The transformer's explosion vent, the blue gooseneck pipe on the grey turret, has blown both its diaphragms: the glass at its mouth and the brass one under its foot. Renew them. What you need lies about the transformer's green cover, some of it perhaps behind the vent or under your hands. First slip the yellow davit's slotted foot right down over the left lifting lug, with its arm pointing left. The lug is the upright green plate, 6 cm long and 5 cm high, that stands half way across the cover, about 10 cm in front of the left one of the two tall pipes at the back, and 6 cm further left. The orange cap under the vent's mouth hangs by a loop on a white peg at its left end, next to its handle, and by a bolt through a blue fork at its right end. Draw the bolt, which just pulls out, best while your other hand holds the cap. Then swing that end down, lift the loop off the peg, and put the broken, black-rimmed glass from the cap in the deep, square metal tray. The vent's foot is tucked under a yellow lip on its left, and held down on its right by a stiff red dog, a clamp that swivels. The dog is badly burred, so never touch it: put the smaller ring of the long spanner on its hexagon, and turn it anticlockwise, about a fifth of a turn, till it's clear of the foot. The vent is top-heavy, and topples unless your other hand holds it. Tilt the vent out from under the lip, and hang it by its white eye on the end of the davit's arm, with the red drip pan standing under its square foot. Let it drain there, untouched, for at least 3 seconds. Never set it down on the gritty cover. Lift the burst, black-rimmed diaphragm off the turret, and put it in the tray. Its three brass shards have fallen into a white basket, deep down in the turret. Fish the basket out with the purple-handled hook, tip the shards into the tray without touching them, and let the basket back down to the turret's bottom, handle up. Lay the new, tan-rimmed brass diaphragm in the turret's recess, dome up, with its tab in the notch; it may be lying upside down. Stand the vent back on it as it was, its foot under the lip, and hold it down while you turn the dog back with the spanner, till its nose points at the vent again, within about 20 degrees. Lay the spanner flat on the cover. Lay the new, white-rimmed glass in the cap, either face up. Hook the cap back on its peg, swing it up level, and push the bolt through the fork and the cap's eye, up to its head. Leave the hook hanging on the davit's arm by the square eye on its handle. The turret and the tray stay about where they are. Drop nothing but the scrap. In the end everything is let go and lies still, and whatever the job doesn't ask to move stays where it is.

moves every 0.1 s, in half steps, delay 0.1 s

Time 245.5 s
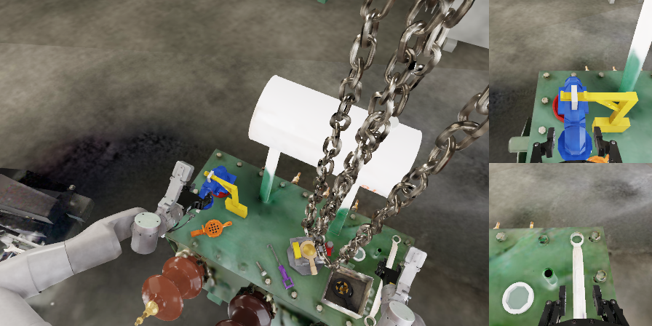C559 R612766321535564569589500454035e598703199 L470736368538558572589498454052e377679282

R504520509 L517522519
R503514507 L512516514
R503510507 L509514511
R503510507 L509512511
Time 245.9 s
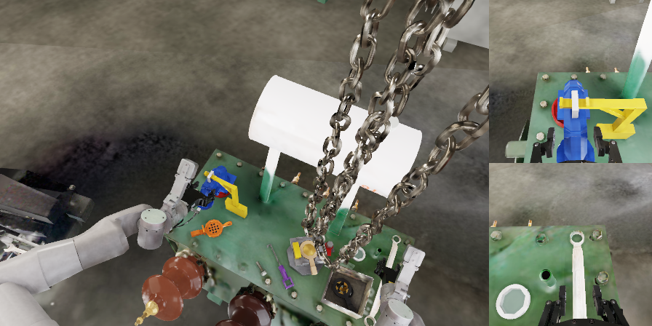C559 R613769322535564568589500454035e597704201 L472739371538558572589498454052e380682285

R503508507 L508510510
R502508506 L508508510
R502506506 L508506508
R502506504 L508506508
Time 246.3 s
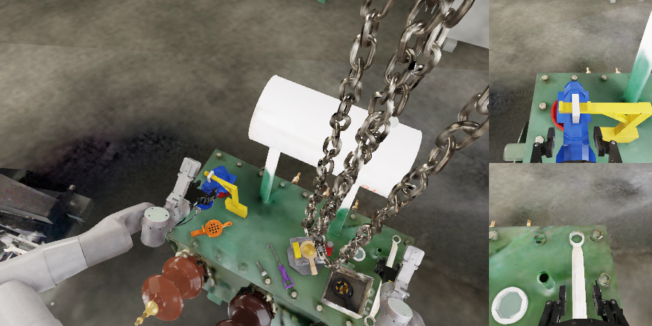C559 R614771323535564568589500454035e596705202 L473741373538558572589498454052e382683286

R502506504 L508506510
R502504504 L505504507
L503500503
hold
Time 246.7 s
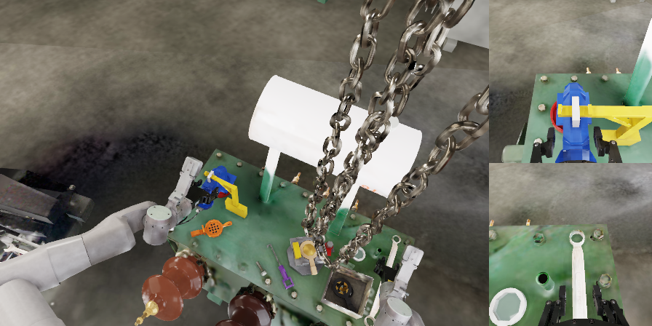C559 R614772324535564568589500454035e596705203 L474743374538558572589498454052e383684287

hold
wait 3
R500500500498502501464 L500500500502500499460
R500500500498502501464 L500500500502500499460
R500500500500500500477 L499502498500500500460
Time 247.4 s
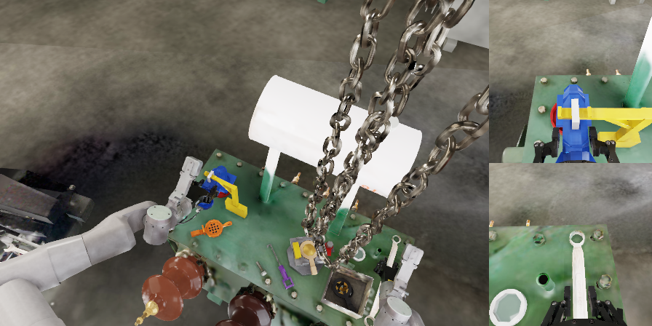C559 R614772324535564568589500454020e596705203 L474742375539557572589498454036e383684287

R502498499500500500484 L499502498498500501468
R502498499500500500484 L499502498498500501468
R502500499500500500484 L499502498500500500468
hold
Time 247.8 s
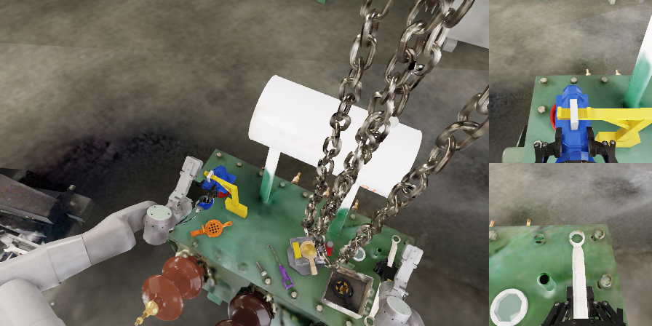C559 R614772324535564568589500454016e596705203 L474742375539557572589498454032e383684287

hold
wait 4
R494470496500492500490 L496492500
R489440494499484498490 L494482502
R491436499502486499490 L493480505
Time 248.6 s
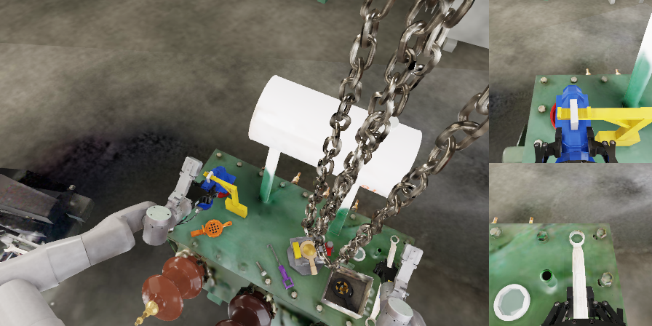C559 R613770323532565569591500458016e597704202 L474742374539558572589498454032e382684287

R483448496500478500490 L477480518
R469462489498466501490 L464482528
R473462487499466498490 L440478523504508498490
R479466487498468496490 L423472512504516500490
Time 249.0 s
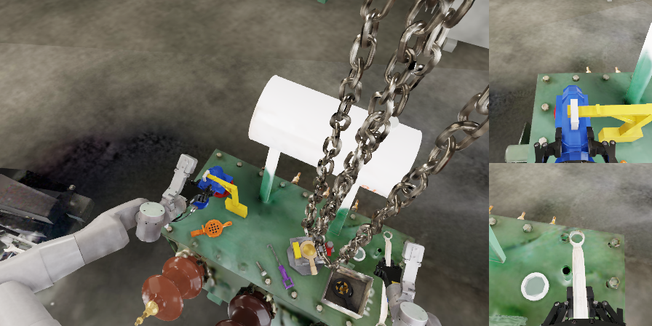C559 R607761322518566573597500476016e602697197 L470741375542558570587497451032e380681285

R484474492499478498490 L428478510503510503490
R486476493500482500490 L455482480503512501490
R478476494500476500490 L467480453502518499490
R480474493499474498490 L461480443502520499490
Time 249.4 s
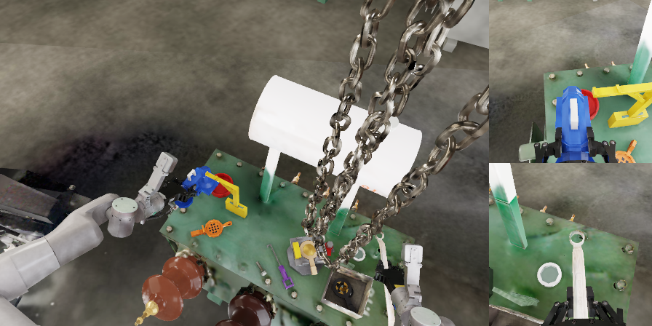C559 R603756319504566575600500494016e604692194 L459737372549558565581498441032e373673277

R491482495499486498490 L473486466502512499490
R490482496499486498490 L491486463502512499490
R477480492500478500490 L507480443504520498490
R477472492500474500490 L507480432504522498490
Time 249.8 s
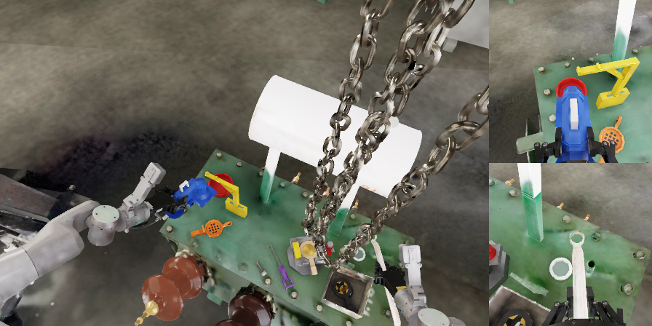C559 R599753318494567574600499509016e606689192 L456735362557557559573497432032e369666270

R482472492500476500490 L520482440505516496490
R482472494499476498490 L541484446505512496490
R482474494499476498490 L552486448503514497490
R491480499502486499490 L533488471503508497490
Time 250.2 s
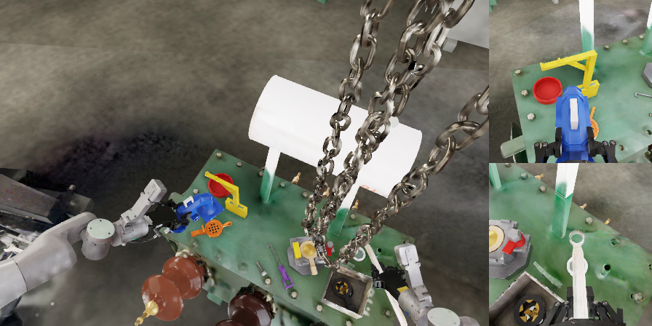C559 R594749315480568570596500528016e607685192 L461733349565555552564498423032e367661265

R490482498502486499490 L536488477505506496490
R482480492500478500490 L551488470505506496490
R481474495500476500490 L567486459502510495490
R491480499502486499490 L546488475503506497490
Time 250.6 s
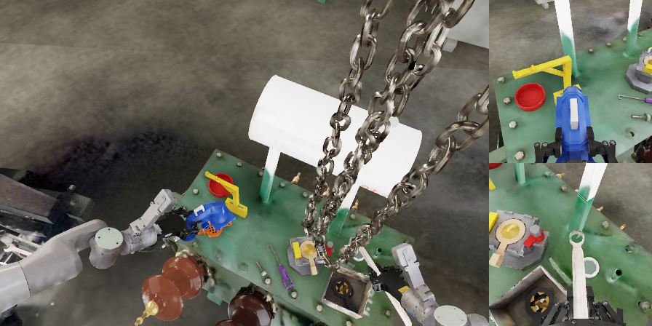C559 R591746313470569566591500541016e608683192 L470732342568553550560498420032e367662266

R488480498502486499490 L545484479505506496490
R482480492500480500490 L557482476506510493490
R481474495500476500490 L572482466503512492490
R487480501500484500490 L547484483505506496490
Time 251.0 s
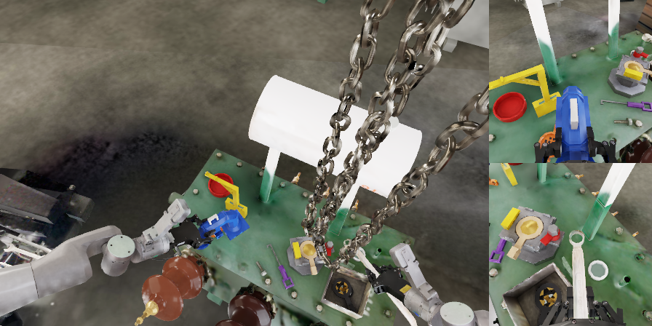C559 R587743312462569561585500553016e608681194 L480731336572551546555497417032e369665269

R486480502502486499490 L550482484505510496490
R479478496500478500490 L560480484504512494490
R476474495500474500490 L573476478506514493490
R486480502502486499490 L549480488507508495490
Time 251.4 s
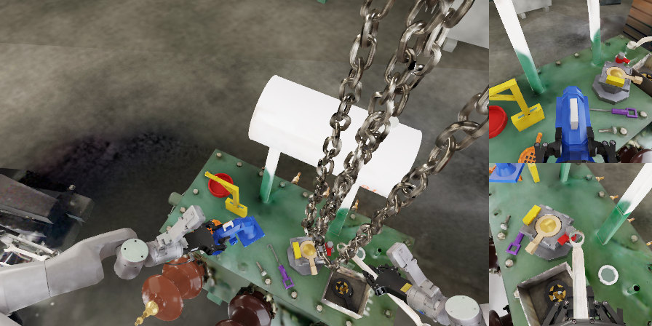C559 R584740310453570554576501565016e608680196 L490730331576549542549497413032e371670274

R493488505 L553480491504510494490
R497496503 L564480493504514494490
R497496503 L578474489505518491490
R496498502 L550478495506510493490e521540519
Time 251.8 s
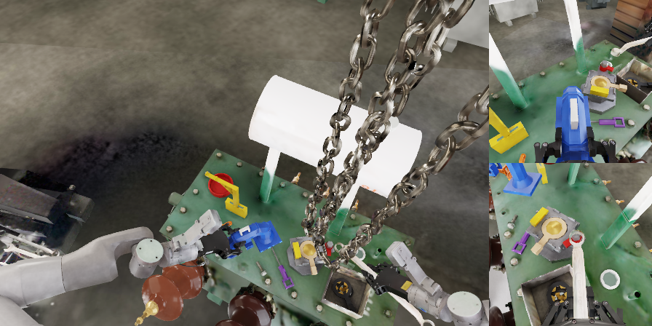C559 R583738310451570553574500567016e608679197 L502729328581547535541497409032e375677280

L549478499504512494490e523544519
L564482497502516495490
L577478498505520491490
L551476503506512493490
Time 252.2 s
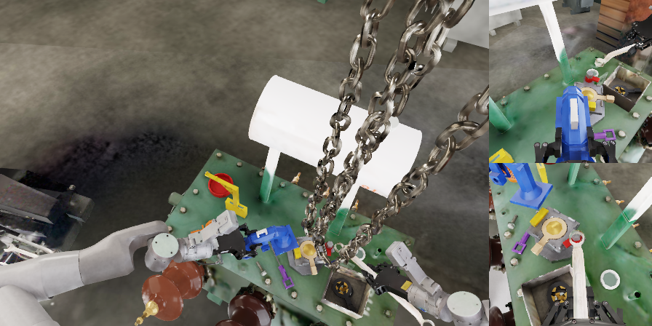C559 R583738310451570553574500567016e608679197 L513727326586544527531498405032e381685285

L549480503504512494490
L557482502504514494490
L559480502504514494490
L548482502504512494490
